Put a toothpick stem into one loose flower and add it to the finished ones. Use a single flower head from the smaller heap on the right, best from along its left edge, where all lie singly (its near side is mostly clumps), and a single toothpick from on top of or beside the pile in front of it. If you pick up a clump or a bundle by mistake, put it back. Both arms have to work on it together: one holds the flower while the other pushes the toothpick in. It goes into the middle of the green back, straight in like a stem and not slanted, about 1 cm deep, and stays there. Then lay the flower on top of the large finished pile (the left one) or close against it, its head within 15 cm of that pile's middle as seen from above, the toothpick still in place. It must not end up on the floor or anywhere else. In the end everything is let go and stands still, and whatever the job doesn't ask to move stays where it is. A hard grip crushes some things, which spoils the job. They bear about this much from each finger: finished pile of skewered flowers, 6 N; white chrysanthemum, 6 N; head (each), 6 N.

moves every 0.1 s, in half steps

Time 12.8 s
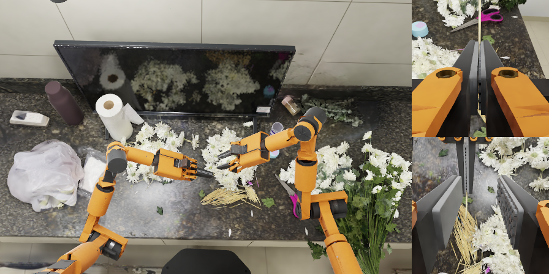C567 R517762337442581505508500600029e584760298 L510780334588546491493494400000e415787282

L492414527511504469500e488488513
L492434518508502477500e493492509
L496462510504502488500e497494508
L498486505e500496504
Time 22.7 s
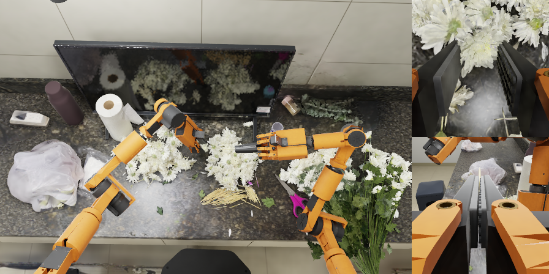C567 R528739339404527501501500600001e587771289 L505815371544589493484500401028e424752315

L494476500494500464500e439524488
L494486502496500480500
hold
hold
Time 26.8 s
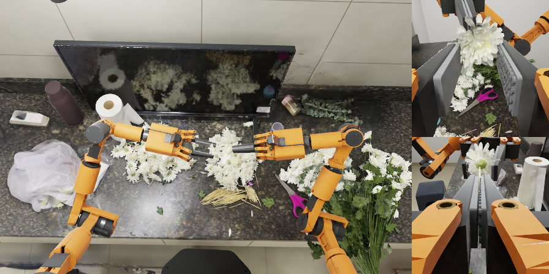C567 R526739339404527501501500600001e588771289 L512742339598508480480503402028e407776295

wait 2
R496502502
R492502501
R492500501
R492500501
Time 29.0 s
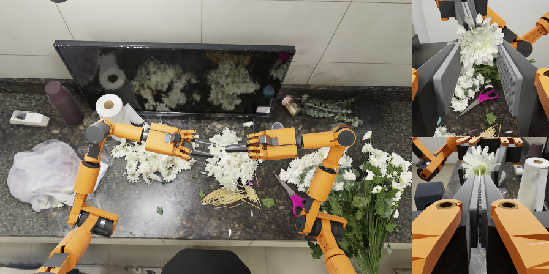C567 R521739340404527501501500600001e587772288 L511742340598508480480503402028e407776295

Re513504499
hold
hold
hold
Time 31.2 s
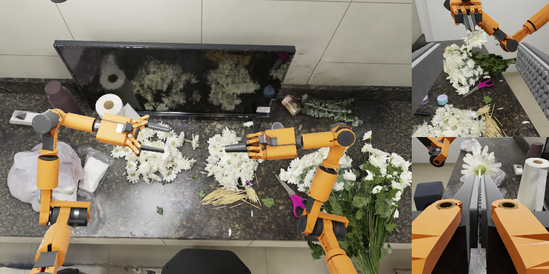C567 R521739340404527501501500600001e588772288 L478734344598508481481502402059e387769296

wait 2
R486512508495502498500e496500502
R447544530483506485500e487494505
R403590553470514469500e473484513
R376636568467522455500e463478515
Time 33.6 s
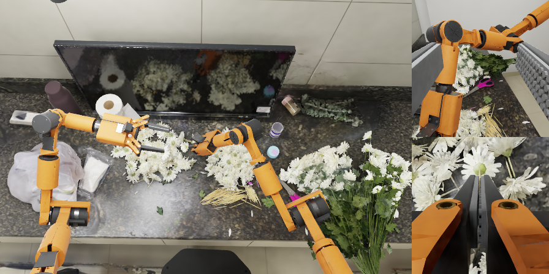C567 R493814371457587525551500586001e573765292 L478734344598508481481502402059e387769296

R499520498
R500518500
R500516500
R500516500
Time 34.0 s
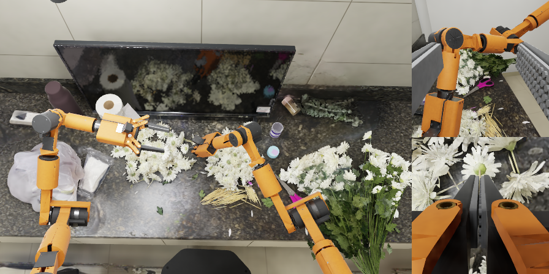C567 R493818371457587525551500586001e573766291 L478734344598508481481502402059e387769296

R500514500
R500512500
R500506500500500500521
R500502500500500500521
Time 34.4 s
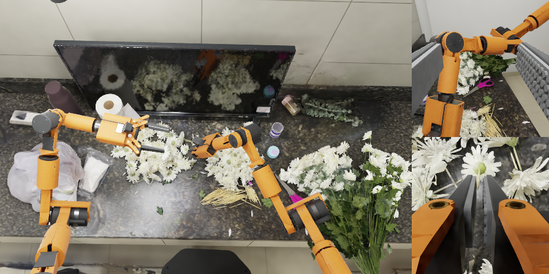C567 R493820371457587525551500586011e573767291 L478734344598508481481502402059e387769296

R500502500500500500515
hold
hold
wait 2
R506490498500500500505
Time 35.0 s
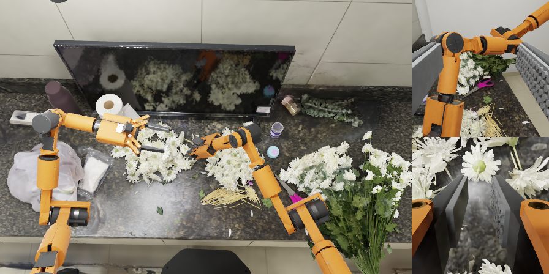C567 R493820371457587525551500586020e574767291 L478734344598508481481502402059e387769296

R508478494500500500505
R510476494500500500507
R510476494500500500505
R511478495500500500507
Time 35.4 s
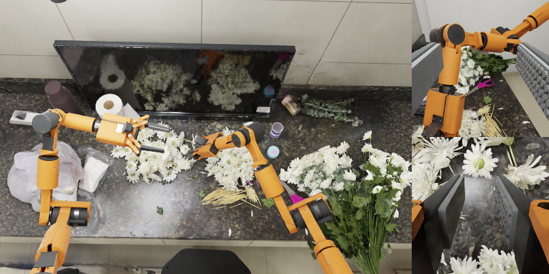C567 R496815370458587525551500586026e575767291 L478734344598508481481502402059e387769296

R508476494500500500506
R508476494500500500507
R510478494500500500505
R510476494500500500507
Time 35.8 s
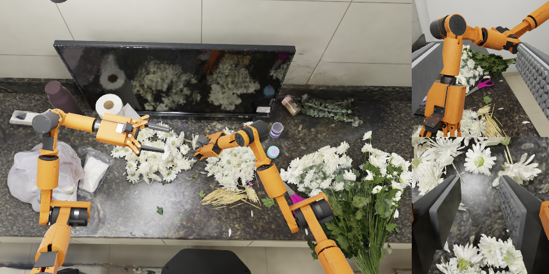C567 R498810368458587525551500586032e576767291 L478734344598508481481502402059e387769296

R511474495500500500505
R509476496500500500507
R508478494500500500505
R510476494500502500507
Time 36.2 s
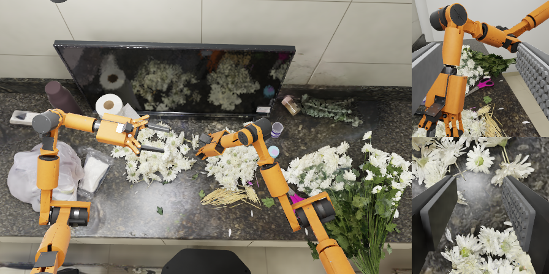C567 R500805367458587525551500586038e578767292 L478734344598508481481502402059e387769296

R510474494500502500506
R506486498
hold
hold
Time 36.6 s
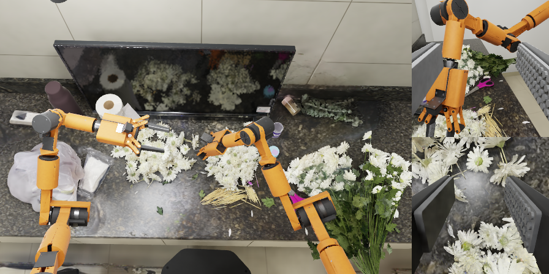C567 R501803367458587526551499586042e578766293 L478734344598508481481502402059e387769296

hold
hold
hold
hold
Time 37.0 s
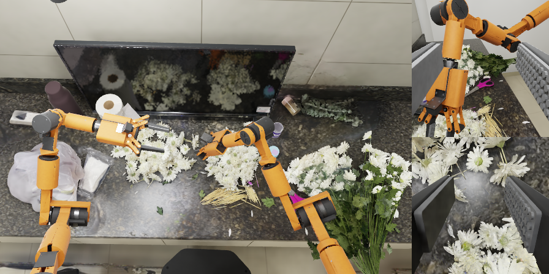C567 R501802367458587526551499586042e578766293 L478734344598508481481502402059e387769296

hold
hold
hold
hold
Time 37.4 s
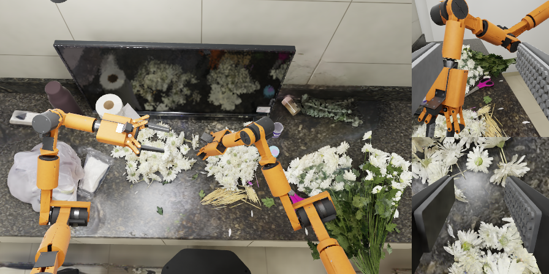C567 R501802367458587526551499586042e578766293 L478734344598508481481502402059e387769296

hold
hold
hold
hold
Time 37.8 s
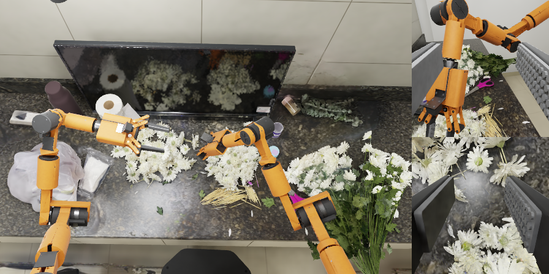C567 R501802367458587526551499586042e578766293 L478734344598508481481502402059e387769296

done
